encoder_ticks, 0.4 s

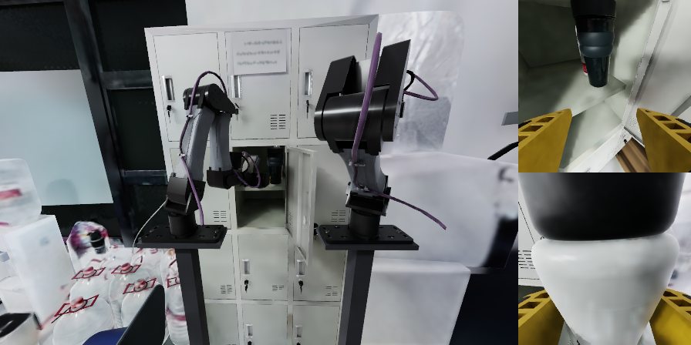R joints -39 39 30 14 -45 4, 271 -299 331, 99 11 7, 11 -99 -1, 83. L joints -23 112 18 82 11 1, 348 45 72, 81 -55 -21, -56 -83 1, 79. Camera -395 7 274, 97 5 -23, 5 -100 -3
1608,2487,2392,2203,1541,2096,83,1781,3320,2254,2977,2171,2064,79

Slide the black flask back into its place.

1497,2610,2401,2327,1507,2105,72,1753,3448,2397,3039,2093,2052,79
